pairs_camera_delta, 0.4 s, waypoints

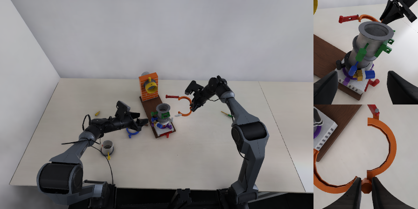R 198 -2 954, -29 38 88, 54 -69 48, 12. L -72 65 843, 75 -12 65, 65 37 -67, 60. Camera 929, 0 -57 -82

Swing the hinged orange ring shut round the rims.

R: position x=-33 y=-15 z=-13 rotation rx=+8.9 ry=-12.1 rz=-15.0 grip=-12 | L: position x=+0 y=+0 z=+0
